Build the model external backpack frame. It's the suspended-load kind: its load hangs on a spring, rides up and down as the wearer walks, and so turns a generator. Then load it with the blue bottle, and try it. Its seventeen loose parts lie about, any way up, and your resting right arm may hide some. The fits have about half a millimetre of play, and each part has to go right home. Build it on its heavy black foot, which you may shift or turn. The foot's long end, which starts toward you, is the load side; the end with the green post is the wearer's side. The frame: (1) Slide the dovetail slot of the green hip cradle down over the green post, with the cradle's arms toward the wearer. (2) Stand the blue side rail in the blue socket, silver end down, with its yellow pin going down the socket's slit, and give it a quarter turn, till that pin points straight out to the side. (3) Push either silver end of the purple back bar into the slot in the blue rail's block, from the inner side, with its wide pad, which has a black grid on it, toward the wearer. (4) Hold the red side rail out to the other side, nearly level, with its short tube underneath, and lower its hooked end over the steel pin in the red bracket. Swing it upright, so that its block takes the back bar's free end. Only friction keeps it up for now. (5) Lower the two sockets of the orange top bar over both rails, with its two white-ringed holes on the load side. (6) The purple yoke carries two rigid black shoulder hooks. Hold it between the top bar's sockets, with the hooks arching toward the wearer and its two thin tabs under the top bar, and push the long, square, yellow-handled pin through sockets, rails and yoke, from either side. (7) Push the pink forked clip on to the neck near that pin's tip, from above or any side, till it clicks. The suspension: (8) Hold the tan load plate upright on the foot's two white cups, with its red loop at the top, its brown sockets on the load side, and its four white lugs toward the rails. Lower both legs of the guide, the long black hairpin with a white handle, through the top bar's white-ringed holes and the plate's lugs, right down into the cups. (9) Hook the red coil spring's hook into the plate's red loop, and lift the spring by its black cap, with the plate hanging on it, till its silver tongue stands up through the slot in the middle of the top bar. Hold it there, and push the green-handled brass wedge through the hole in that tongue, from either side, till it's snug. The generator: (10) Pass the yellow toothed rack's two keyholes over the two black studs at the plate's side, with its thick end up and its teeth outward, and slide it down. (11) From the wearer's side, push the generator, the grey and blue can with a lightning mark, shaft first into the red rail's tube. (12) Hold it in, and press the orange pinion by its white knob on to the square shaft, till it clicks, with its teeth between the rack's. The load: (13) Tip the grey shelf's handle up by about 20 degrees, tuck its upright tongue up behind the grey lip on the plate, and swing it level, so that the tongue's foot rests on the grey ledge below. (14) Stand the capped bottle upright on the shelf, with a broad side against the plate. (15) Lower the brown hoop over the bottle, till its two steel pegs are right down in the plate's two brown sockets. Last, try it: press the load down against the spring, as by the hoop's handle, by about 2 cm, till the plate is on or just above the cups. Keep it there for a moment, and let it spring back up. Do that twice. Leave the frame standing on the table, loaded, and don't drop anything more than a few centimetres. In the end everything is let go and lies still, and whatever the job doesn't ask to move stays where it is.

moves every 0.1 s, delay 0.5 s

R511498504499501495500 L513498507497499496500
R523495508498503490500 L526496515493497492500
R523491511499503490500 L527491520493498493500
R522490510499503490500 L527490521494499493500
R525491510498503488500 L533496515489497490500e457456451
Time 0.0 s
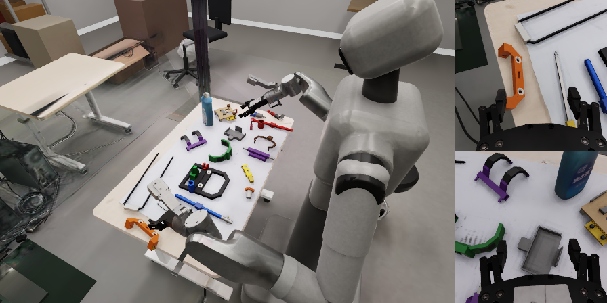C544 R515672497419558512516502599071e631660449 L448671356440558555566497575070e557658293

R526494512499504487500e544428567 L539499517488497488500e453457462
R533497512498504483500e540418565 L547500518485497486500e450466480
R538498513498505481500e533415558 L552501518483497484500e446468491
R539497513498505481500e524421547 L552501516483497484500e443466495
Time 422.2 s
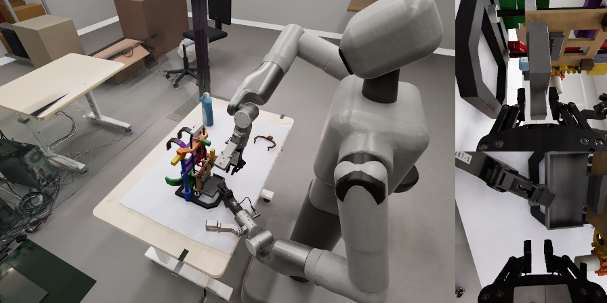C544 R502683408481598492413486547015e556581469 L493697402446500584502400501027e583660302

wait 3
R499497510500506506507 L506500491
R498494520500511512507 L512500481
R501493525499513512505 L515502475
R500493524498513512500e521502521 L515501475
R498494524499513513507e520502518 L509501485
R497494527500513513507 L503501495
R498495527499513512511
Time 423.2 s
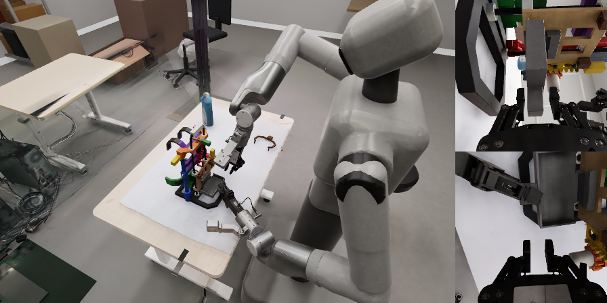C544 R501682411473596494417480552018e558581472 L494696400446500584502400501028e584659300

R497496528499513512508
R497496528499513512505
R496497529499513512500
R495497530499513512507e519519513
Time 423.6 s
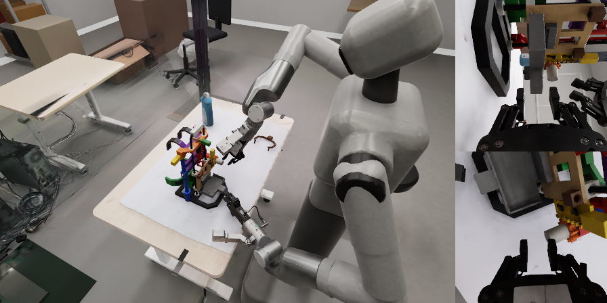C544 R498679421454589500434465566025e566584481 L499697393445500584502400501028e588655295

R495498531499513512507e519521512
R495498531498513513511
R495498532498513513508
R496499534499514512510
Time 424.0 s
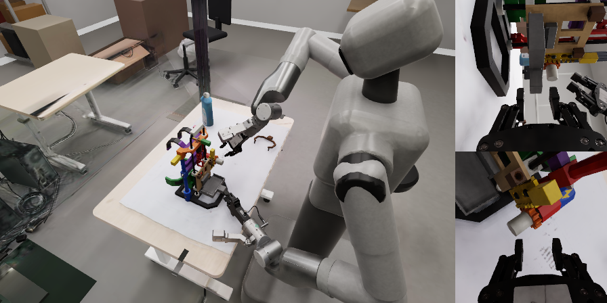C544 R495676433438578510455455578034e573589487 L499697393446500584502400501028e588655295

R494499535499514512506
R493499535499513512505
R494499536499514512500
R494499537500514513500e509521501
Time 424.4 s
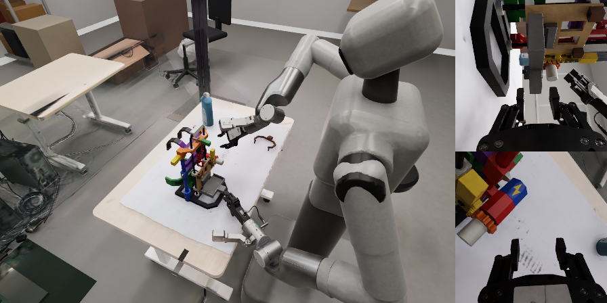C544 R492674446427565521480450584044e579595490 L499697393446500584502400501028e588655295

R494499536500513513500e508523500
R495501537499514512500
R494500537499514512500
R493499534499514513500
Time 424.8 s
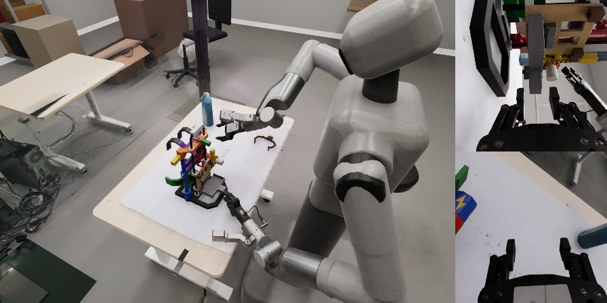C544 R488672459421550535507450587052e583601492 L499697393446500584502400501028e588655295

R493499533499513513500e501523494
R493499533499513513500e501525493
R496500534499514513500
R495500531499514513500
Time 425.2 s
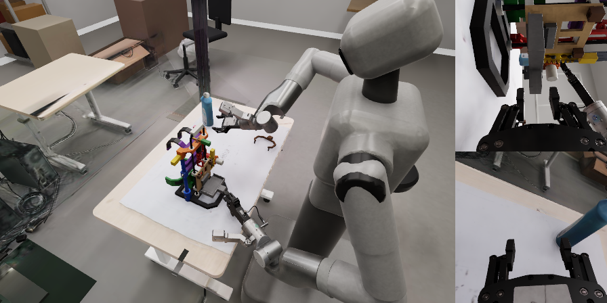C544 R485670474421535550533455583052e585609491 L499697393446500584502400501028e588655295

R494499530499513513500
R498503531498514512500
R498502530499514512500e503539476
R500504517498509507500
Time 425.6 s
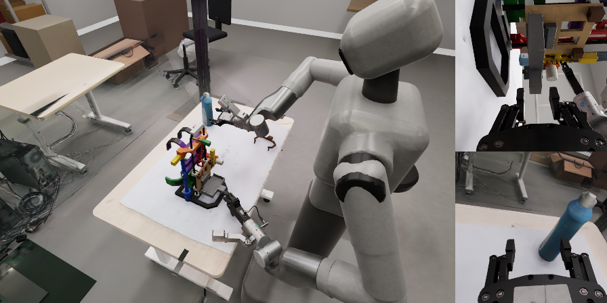C544 R482669488427521565556465575052e585617489 L499697393446500584502400501028e588655295

R500505514498508507500
R497500517499509509500
R498501517499509508500
R499500514499507506500
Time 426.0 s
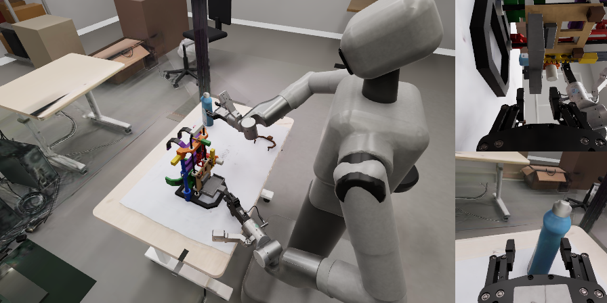C544 R479667500437507577575478563052e585630483 L499697393446500584502400501028e588655295

R499500511500505505500
R498499509500504504500e497512486
R498500508500504503500e499514485
R500503508498504503500
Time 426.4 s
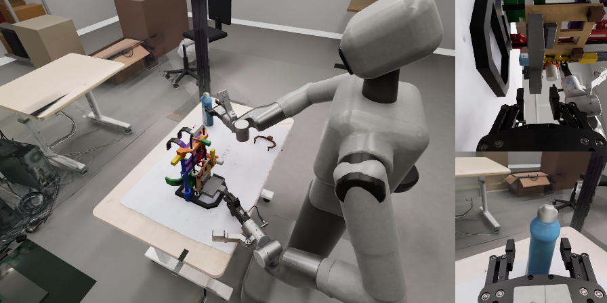C544 R479667507446501584584488553052e584638476 L499697393446500584502400501028e588655295

R500502507499504503500
R499500507500503503500
R498498505500502503500e499509488
R499498503e501509491
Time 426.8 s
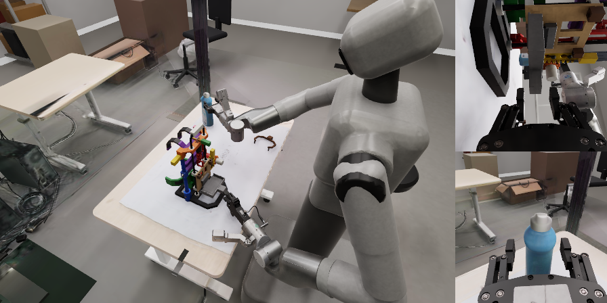C544 R478666511452497588588494548052e581641471 L499697393446500584502400501028e588655295

R502504501
R501502501
hold
hold
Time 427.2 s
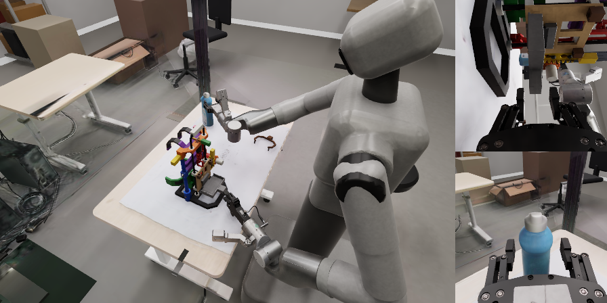C544 R477667514456496590590499544052e580644468 L499697393446500584502400501028e588655295

R495499511499500499500
R491498519
R491495521499501499500
R494497513e496502494
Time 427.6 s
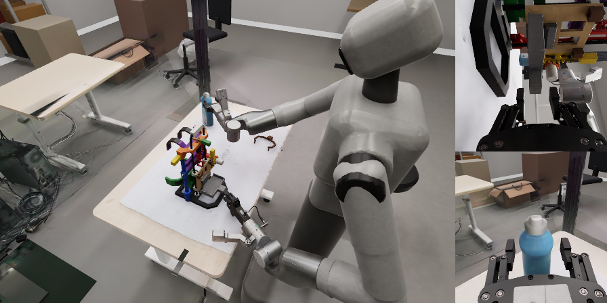C544 R477667514457496590590500543052e580645466 L499697393446500584502400501028e588655295

R494497510e497504493
R496502510
R497500510
R496498509
R496498507
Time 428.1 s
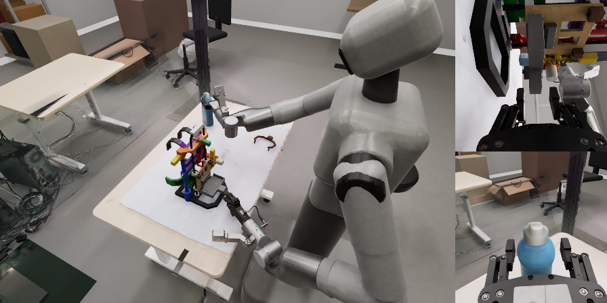C544 R474666520457498590590499543052e578644466 L499697393446500584502400501028e588655295

R497498506
R497498506e498502495
R497499507e498503494
R499502505
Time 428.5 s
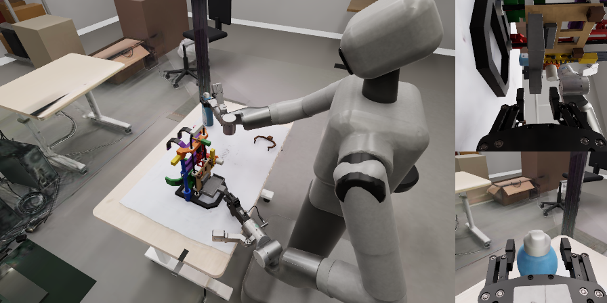C544 R473667524457498590590498543052e577644464 L499697393446500584502400501028e588655295

R500501503499500499460
R499500501500500500460
R500499501500500500460
R500499500500500500470
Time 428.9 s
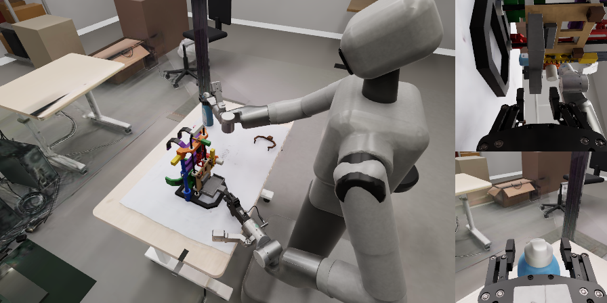C544 R471666526457498590590499543052e575644463 L499697393446500584502400501028e588655295

R500499500500500500470
R500499501500500500470
hold
hold
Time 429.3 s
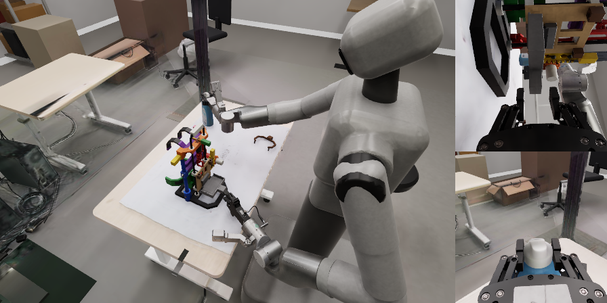C544 R471667527457499590590499543031e575644462 L499697393446500584502400501028e588655295

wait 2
R500484501
R499469500
R496459490501493502490
R493458479501486502490
R500467475501482501490e539506519
R505473473500481501490e542506517
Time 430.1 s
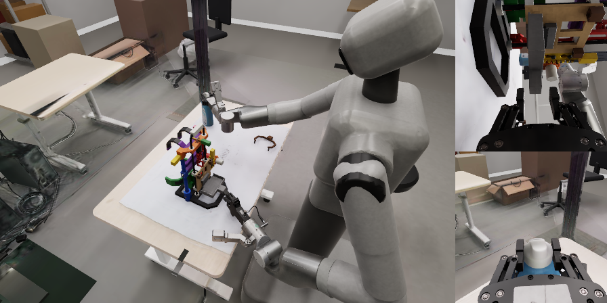C544 R471666527457499590590498543031e576644463 L499697393446500584502400501028e588655295

R513480474499482500490
R515480473501481500490
R518482473501481501490
R520485473501482500490
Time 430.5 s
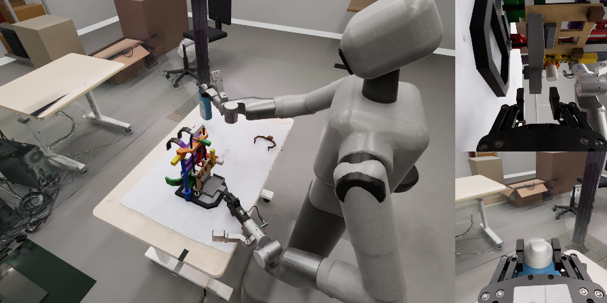C544 R469651521446498584584498554031e584643470 L499697393446500584502400501028e588655295

R515490482501489500490
R515491481500490501490
R517490474500486501490
R516491479501488500490
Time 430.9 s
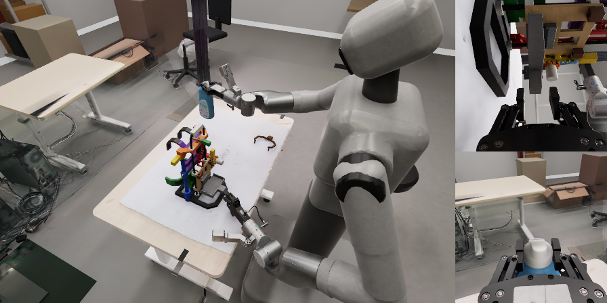C544 R473643510425499566566499575031e601643478 L499697393446500584502400501028e588655295

R516492478501489500490e526488505
R517492471500487500490e528486504
R517493474500488500490
R516494474500488500490
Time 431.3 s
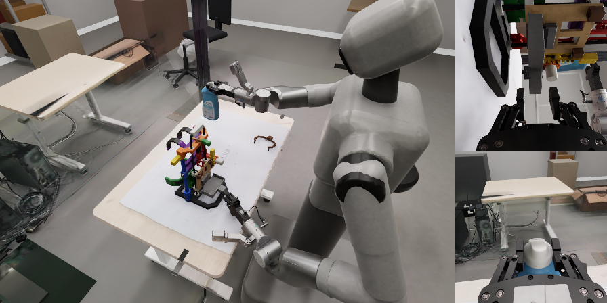C544 R479638500413498550550499587031e614638484 L499697393446500584502400501028e588655295

R517494470500487500490
R516495471501487500490
R514496470501488500490
R514496468500488500490
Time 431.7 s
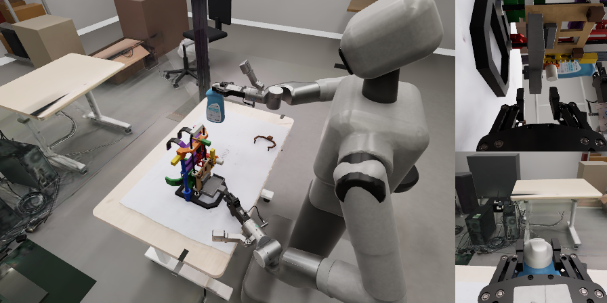C544 R486635490406498533533499594031e625631487 L499697393446500584502400501028e588655295

R514496467500487500490
R513498467501487500490
R511499466501487500490
R510499465500487500490
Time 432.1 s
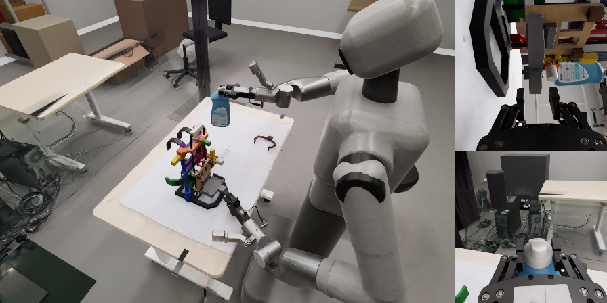C544 R492633478401498516516499599031e633623489 L499697393446500584502400501028e588655295

R509499465500487500490
R508500464500487500490
R507501465500488500490e501507497
R505501464500487501490e499512496
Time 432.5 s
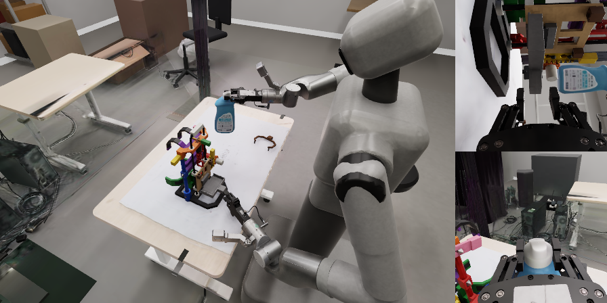C544 R497632465400497497497498600031e637616491 L499697393446500584502400501028e588655295

R504501463499487501490
R503502467499488500490
R500502467500487501490
R498503465500487501490
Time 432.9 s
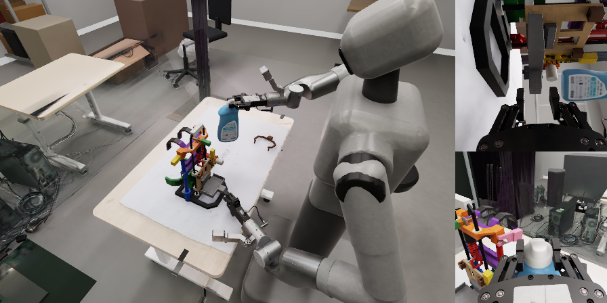C544 R501632450402498478478498598031e638614491 L499697393446500584502400501028e588655295

R497503469499489500490
R496504469500487501490
R494506467500485501490
R493505474499489501490
